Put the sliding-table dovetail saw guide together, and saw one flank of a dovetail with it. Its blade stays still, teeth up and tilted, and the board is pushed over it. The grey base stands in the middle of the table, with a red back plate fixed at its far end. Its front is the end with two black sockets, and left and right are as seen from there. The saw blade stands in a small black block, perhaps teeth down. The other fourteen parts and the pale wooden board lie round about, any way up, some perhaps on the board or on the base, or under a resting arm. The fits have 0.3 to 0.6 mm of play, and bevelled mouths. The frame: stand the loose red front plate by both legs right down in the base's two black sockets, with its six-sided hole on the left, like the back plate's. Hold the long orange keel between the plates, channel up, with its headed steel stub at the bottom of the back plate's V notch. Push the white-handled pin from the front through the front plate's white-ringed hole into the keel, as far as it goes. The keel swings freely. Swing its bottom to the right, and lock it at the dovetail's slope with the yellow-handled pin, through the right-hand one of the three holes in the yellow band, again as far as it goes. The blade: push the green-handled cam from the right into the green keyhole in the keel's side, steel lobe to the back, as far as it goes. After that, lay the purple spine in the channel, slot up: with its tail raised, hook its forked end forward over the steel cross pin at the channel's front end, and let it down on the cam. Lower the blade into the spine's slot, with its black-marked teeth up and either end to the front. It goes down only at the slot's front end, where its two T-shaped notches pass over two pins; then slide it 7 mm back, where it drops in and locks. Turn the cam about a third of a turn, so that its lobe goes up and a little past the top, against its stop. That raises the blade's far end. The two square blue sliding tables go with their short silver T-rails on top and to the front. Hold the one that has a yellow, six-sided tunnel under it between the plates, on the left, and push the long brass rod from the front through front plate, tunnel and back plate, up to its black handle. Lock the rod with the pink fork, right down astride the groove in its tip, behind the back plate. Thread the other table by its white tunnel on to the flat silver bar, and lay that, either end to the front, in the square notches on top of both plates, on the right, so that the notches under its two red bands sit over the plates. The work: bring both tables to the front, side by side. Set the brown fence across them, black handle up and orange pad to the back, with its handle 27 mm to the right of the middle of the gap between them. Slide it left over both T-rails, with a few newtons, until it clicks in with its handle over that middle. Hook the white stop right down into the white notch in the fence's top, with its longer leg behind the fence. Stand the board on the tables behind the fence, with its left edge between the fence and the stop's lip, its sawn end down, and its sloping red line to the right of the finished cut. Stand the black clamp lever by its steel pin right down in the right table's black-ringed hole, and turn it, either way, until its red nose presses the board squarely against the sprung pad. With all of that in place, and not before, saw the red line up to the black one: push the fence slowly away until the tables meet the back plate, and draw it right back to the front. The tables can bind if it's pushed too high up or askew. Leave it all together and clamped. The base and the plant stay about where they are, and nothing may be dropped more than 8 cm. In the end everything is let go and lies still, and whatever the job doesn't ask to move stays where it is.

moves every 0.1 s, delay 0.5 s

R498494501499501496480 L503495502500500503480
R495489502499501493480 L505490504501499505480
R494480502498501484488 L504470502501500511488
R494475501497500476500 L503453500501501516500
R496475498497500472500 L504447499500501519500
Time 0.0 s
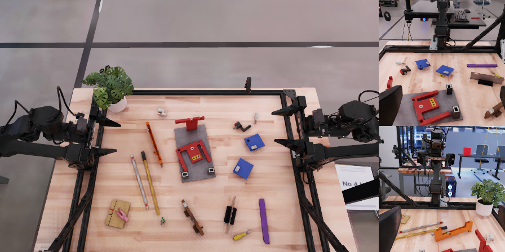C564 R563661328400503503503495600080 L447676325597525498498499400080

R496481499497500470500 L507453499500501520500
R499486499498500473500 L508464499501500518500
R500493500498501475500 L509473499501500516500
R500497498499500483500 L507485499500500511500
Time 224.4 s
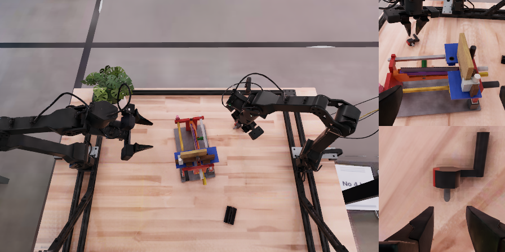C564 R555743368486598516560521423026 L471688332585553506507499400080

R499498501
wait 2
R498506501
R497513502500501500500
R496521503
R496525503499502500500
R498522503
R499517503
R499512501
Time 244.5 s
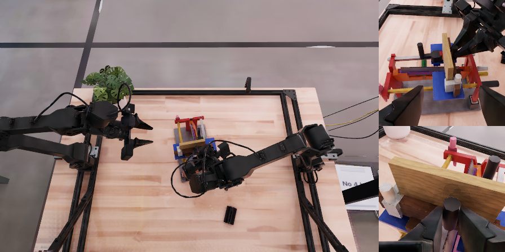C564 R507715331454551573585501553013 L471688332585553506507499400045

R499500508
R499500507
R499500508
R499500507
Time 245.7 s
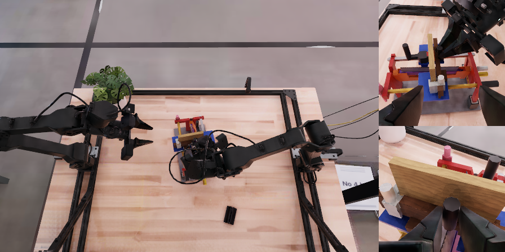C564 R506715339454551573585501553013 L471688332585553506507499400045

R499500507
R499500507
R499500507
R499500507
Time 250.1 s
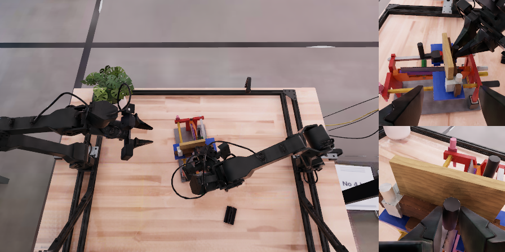C564 R508715329454550573585500553013 L471688332585553506507499400045

hold
hold
hold
hold
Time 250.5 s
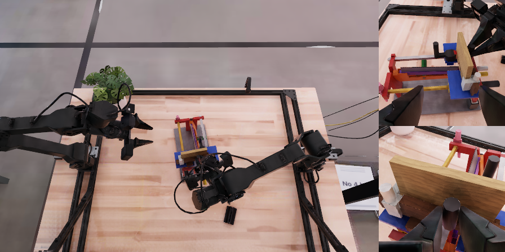C564 R509715322455550574585500552013 L471688332585553506507499400045

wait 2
R500500500500500500514
R501500500500500500508
R501500500500500500506
R501501502
R502499499
R503497496
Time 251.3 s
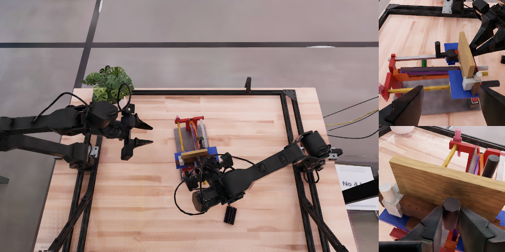C564 R509715321455551573585500552013 L471688332585553506507499400045

R506493490
R509491486
R511485494498499498525
R511480503496498496525
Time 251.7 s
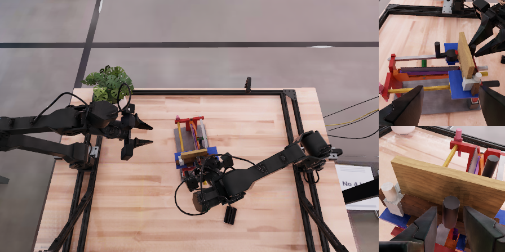C564 R510715321454551573585500553021 L471688332585553506507499400045

R518473521490491491515
R526469532486485487500
R533473535486475490500
R537479530487468495500
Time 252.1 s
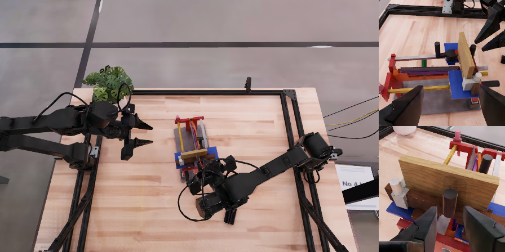C564 R512711317454551573585500553025 L471688332585553506507499400045

R538481520495462503500
R538479513500461510500
R533482504507465514500
R528485499510470515500
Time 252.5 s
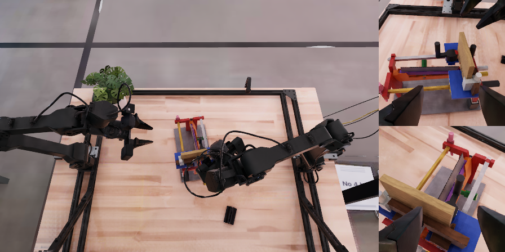C564 R520700326452567557576499565045 L471688332585553506507499400045

R519491497510481511500
R512494498507489507500
R506499499503495503500
R502500500
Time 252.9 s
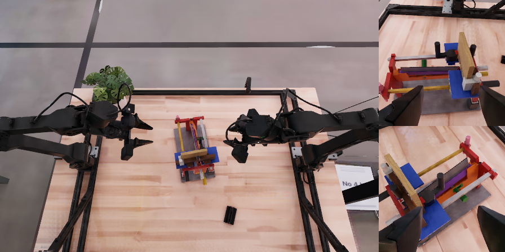C564 R535692334428566522535507593045 L471688332585553506507499400045

hold
hold
hold
hold
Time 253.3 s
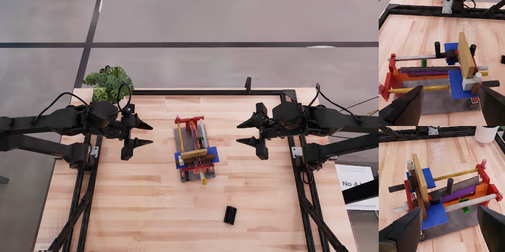C564 R542688334416553509511500599045 L471688332585553506507499400045

hold
hold
hold
hold
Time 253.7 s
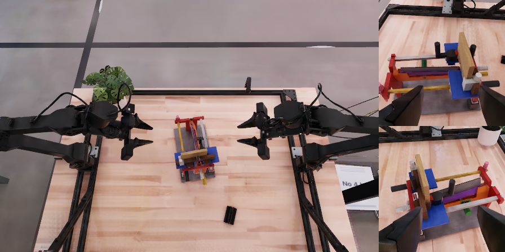C564 R542687333415553508509500600045 L471688332585553506507499400045

hold
hold
hold
hold
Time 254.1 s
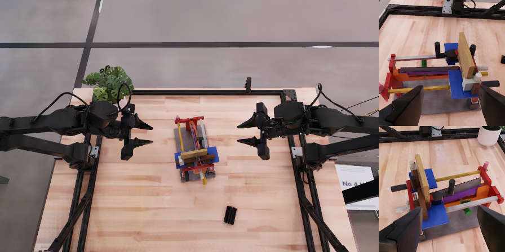C564 R542688333415553508509500600045 L471688332585553506507499400045

hold
hold
hold
hold
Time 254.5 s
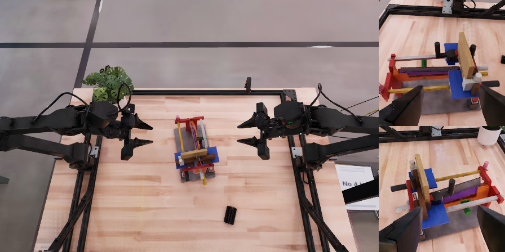C564 R542688333415553508509500600045 L471688332585553506507499400045

done
